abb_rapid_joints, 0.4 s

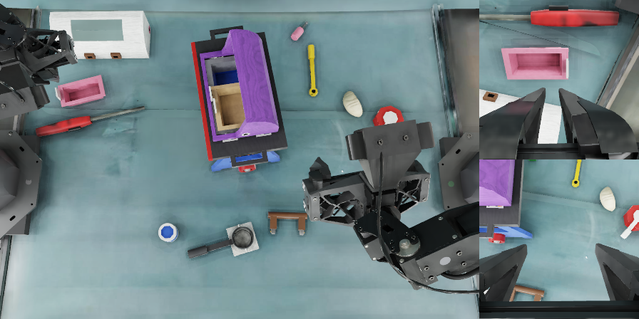R joints 26 -3 22 -42 87 113, 0 -148 209, 70 13 -71, 18 -98 0, 65. L joints 52 -23 50 -1 60 127, 169 337 109, 2 -2 -100, -28 96 -3, 12. Camera -155 2 783, 26 0 -97, 1 -100 0
T_ROB_R: MoveAbsJ [25.5,-2.5,21.9,-42.2,86.8,112.7], vmax, fine, tool0;
T_ROB_R: g_MoveTo 64.5;
T_ROB_L: MoveAbsJ [52.2,-23.2,50.2,-1.3,60.0,127.1], vmax, fine, tool0;
T_ROB_L: g_MoveTo 11.9;

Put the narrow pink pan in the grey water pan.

T_ROB_R: g_MoveTo 65.0;
T_ROB_L: MoveAbsJ [55.2,-21.5,52.6,-1.3,57.6,129.4], vmax, fine, tool0;
T_ROB_L: g_MoveTo 12.2;
